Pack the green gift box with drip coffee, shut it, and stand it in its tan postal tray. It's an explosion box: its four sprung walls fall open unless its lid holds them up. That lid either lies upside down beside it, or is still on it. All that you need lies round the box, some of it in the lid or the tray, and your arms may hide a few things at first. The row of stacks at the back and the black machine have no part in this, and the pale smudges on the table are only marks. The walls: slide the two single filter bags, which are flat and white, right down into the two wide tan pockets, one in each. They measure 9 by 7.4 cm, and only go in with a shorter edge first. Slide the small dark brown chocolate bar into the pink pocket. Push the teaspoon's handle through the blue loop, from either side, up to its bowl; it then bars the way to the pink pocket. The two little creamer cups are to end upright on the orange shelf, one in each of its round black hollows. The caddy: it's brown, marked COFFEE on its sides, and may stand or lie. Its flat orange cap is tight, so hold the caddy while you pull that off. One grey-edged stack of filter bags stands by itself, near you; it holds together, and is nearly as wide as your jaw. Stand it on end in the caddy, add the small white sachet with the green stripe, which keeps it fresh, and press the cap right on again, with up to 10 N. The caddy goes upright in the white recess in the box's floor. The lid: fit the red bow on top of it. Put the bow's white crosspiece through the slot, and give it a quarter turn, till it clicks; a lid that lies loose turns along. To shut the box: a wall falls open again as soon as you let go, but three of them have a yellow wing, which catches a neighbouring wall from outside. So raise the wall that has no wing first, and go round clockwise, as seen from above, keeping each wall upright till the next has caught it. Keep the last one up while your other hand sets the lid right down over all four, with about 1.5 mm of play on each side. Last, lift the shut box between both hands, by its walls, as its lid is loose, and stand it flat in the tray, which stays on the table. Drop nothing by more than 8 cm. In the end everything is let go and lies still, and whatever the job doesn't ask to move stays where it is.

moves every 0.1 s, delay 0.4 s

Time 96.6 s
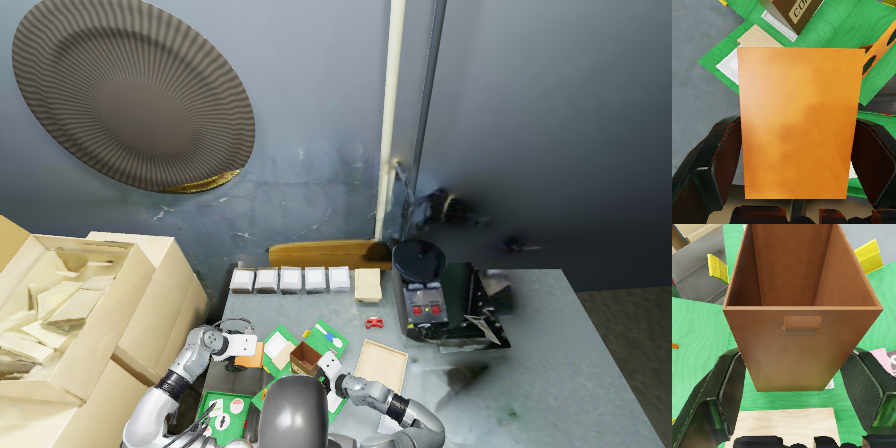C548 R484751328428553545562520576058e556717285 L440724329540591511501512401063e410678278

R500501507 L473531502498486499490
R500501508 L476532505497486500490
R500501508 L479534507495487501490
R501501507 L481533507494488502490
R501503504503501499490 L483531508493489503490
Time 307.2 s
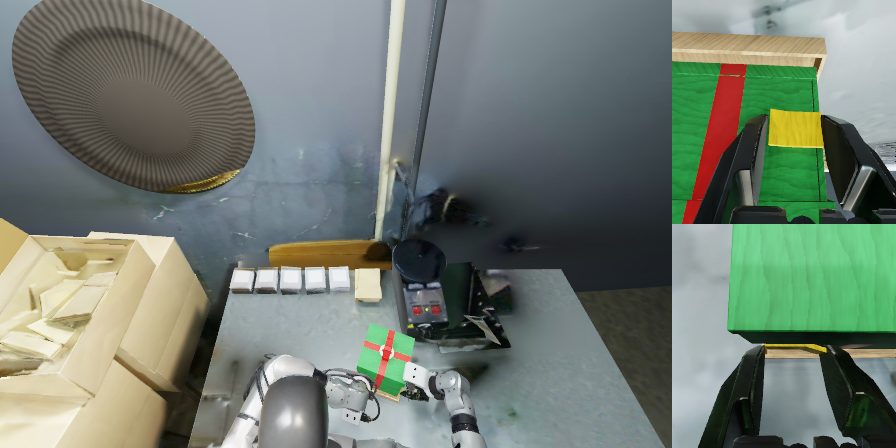C548 R550750317440578517534506594035e569698265 L522749322516586548405500533034e471694310

R501494506503500500490
R501495506503500500490
R500495505503500500490
R500496505
R500496504
R500497504
R500497504
R499496504
R500497504
R500497504
R500497504
R500497504
R500497504
R500497504
R500497504
R499497503
R499497503
R499497503
R499498503
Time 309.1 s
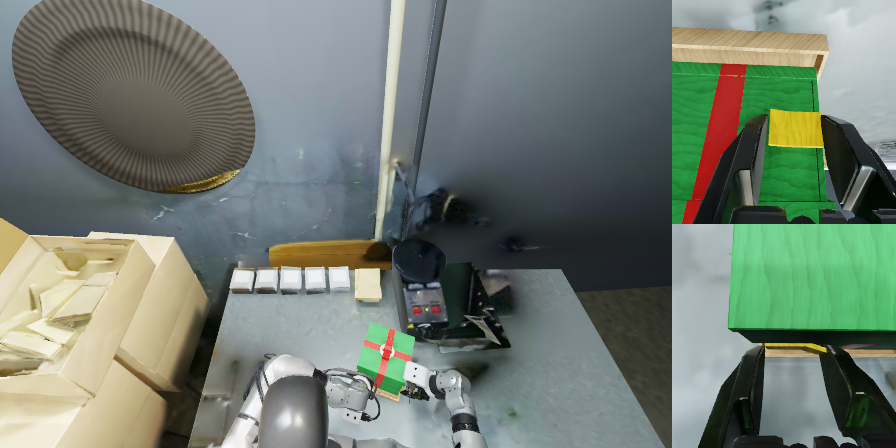C548 R551750318441578518534504594035e569698265 L522749322517586548405500532034e471694310

R499498503
R499498503
R499498503
R499498502
R499498502
R499498502
R500498502
R500498502
R500498502
R500498502
R500498502
R500499502
R499499501
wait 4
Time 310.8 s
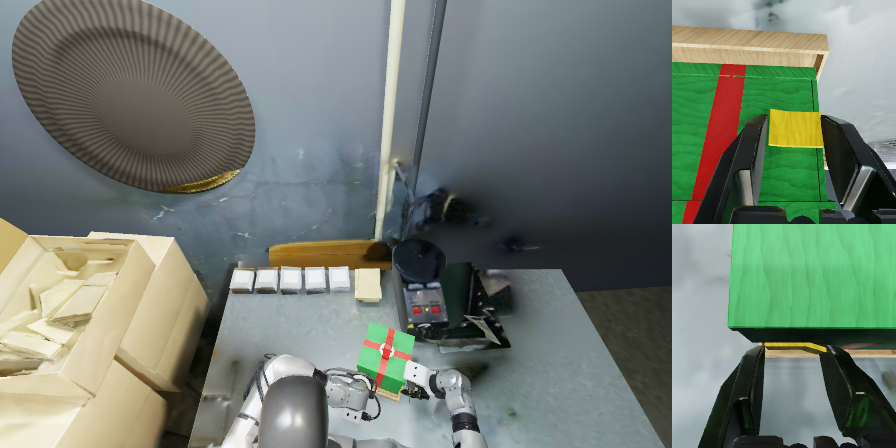C548 R551749318440578519534504594035e569698266 L522749322517586549405501532034e471693310

hold
hold
R499500496500500501490 L499500497500500501490
R499500493501501502490 L499499494501501502490
R499503494 L499502494
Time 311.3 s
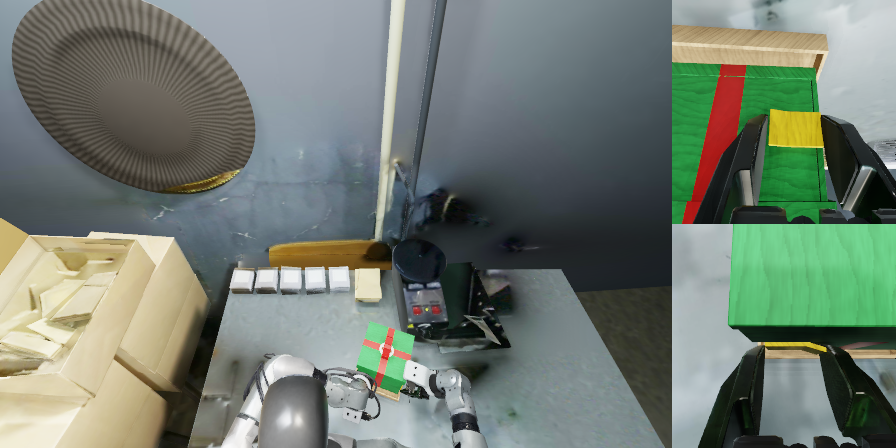C548 R551749318440578519534503594035e569698265 L522749323517586549405500531034e471694310

R498505498 L499505497
R499508501 L499508500
R500511500 L499510499
R500508499 L499508499
R500508498501499499490 L500507499502501500490
R500508498 L500507499
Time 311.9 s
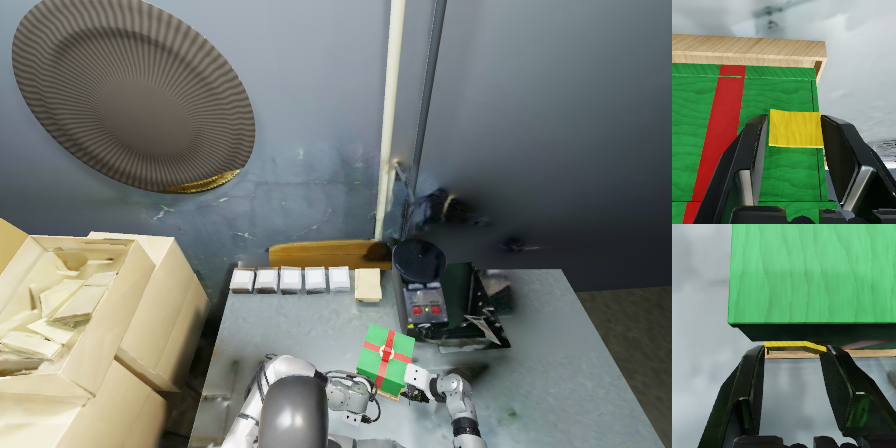C548 R550750317439577521536503593035e569698264 L522750321516586549405499532034e471694310

R500509498502499499490 L500507498
R500509497 L500507498502501500490
R500508498502499498490 L500508498
R500508498502499498490 L500508498503501500490
R500507498 L499506498
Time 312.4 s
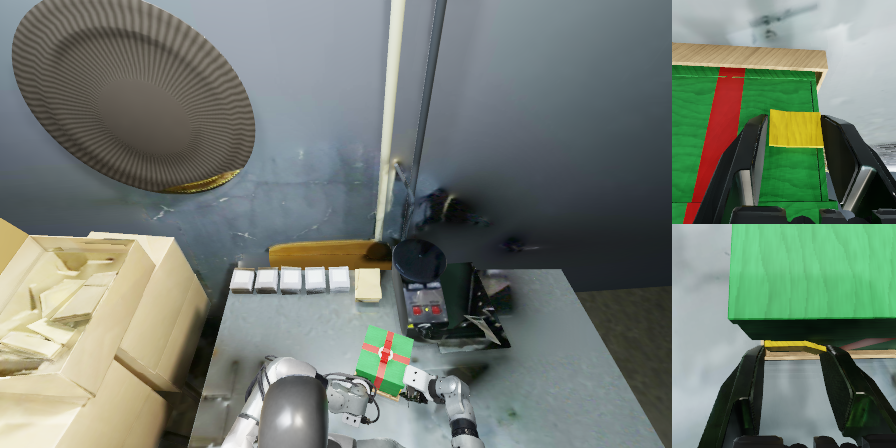C548 R550753317439576523536501593035e568700264 L521753321516585551405499531034e472696309

R500506497 L499504498
R500505497 L499504498
R500505497 L499503498
R500505497 L499504498
R500505497 L499504497
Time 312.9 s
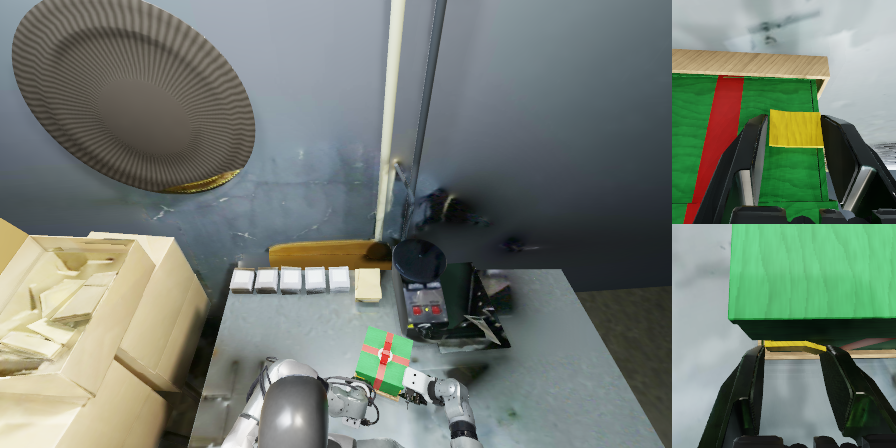C548 R550754317440576525536498593035e568701263 L521754321516583553405499531035e472697309

R500505497 L499504498
R500505497 L499503498
R500504497 L499503497
R500504497 L499503497
R500504497 L499503497
R500504497 L499503497
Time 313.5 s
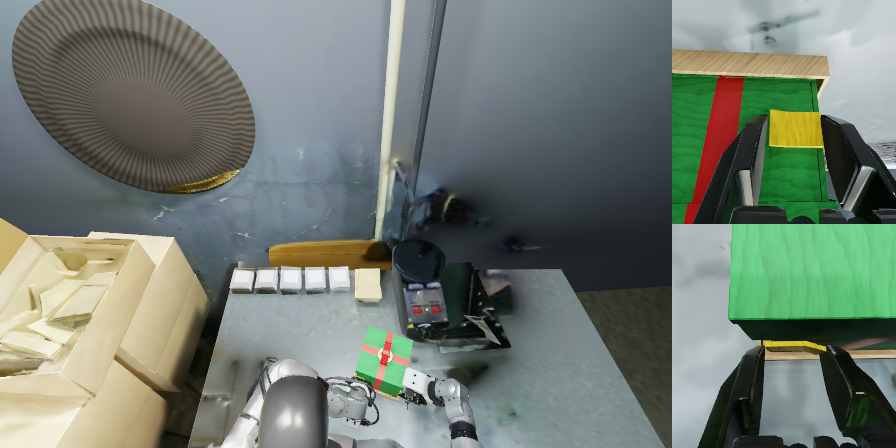C548 R550754317440576525536498593035e568701263 L521754321516583554405499531035e473698309

R500504496 L499503497
R500504496499499499524 L500503498499501500524
R500504497499500499524 L500503498499501500524
R500504495497500500520 L500501500500500500519
R503506492495500499500 L499496508502497499500
R503506492495500499500 L499496508502497499500
R503506491495500499500 L499496507502497499500
R503506491495501499500 L499496508502496499500
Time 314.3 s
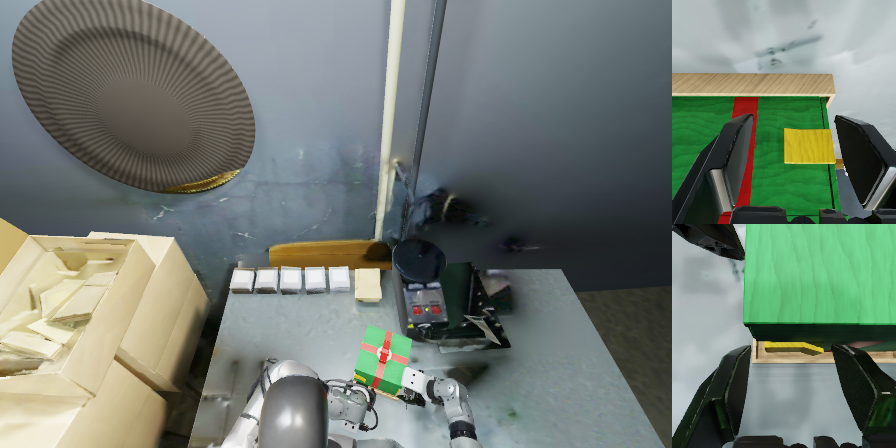C548 R549754318440575527535494594057e568701263 L522756318518584551407498536057e473698309

R503506491495501499500 L499496508502496499500
R503506491495500499500 L498495508502496499500
R508506490495500500500 L496495503502497499500
R513506488494500499500 L494495498502496499500
R516503484494501499500 L489495499502496499500
R518501480493502499500 L485495502503496499500
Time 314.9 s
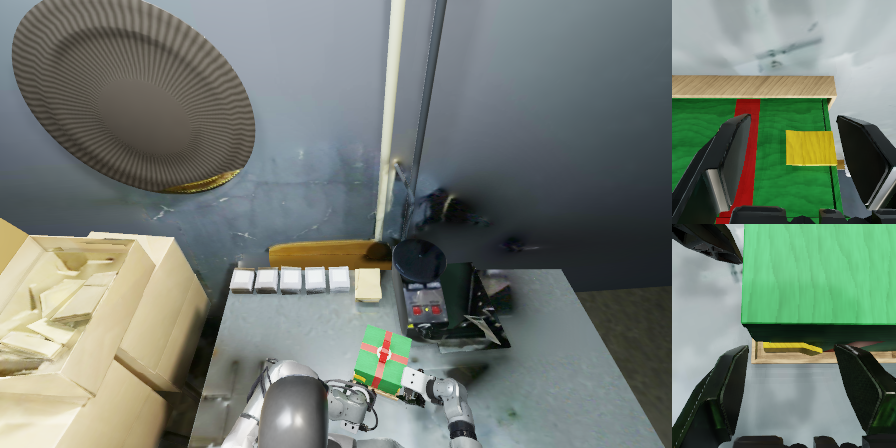C548 R549754319440575528535494594057e568701263 L522757318518584550407498536057e472699309

R517495478494502499500 L474493508503497499500
R516493478494502499500 L465492511503497499500
R511495483494501499500 L474492510503498499500
R510495484495501500500 L476490509503499498500
R511496482494502500500 L474488512503498498500
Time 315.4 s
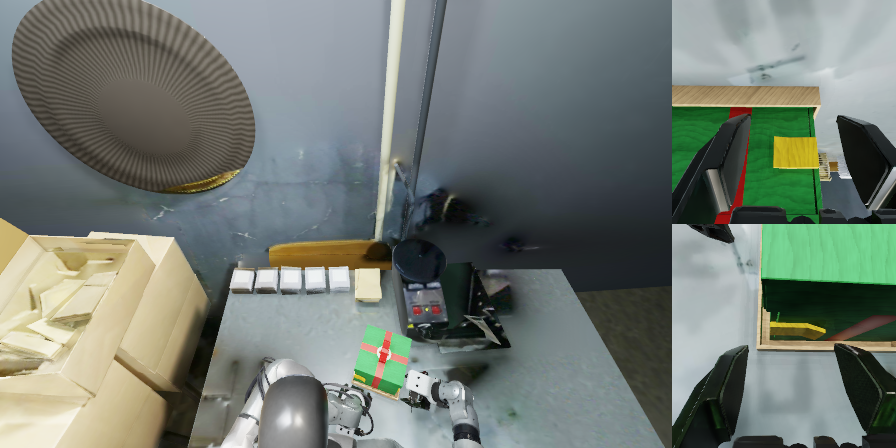C548 R553752315439575527534493594058e568700261 L516756316517585550406498535057e468698310

R511497481494502500500 L471487514503497499500e475482504
R509497484495502499500 L478488511503499499500e481483502
R509499485494501499500 L482489511503498499500
R508500486494501499500 L484491510502498499500
R508501487494502500500 L488491510503498499500
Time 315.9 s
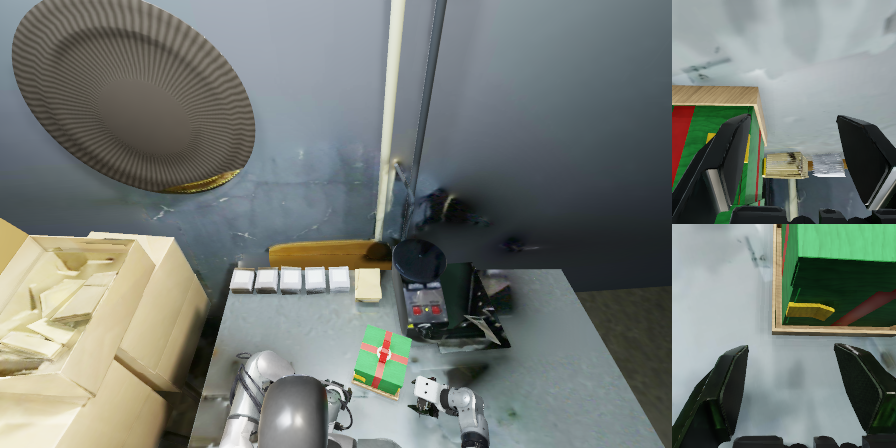C548 R556748311439575527534493594058e568697258 L502754319516585550406498534057e457695313

R508503486493503500500 L490491510504499499500
R507503487493502500500e501491500 L492492510504498499500
R508504487493502499500e501490500 L493492510504498499500
R507505487493503499500 L494492510504498499500
R507505487493503500500 L494491510504498499500
